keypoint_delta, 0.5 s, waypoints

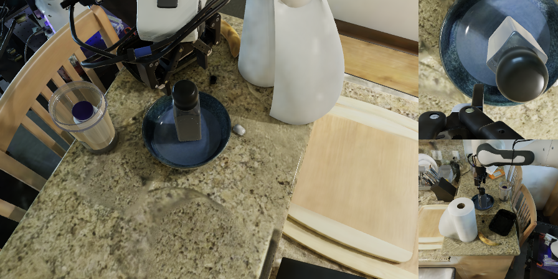R -40 428 327, 1 100 0, 74 -1 68, 78. Camera 641, 0 90 44, 100 0 0

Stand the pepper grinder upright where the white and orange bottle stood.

R500550500492499496498501503
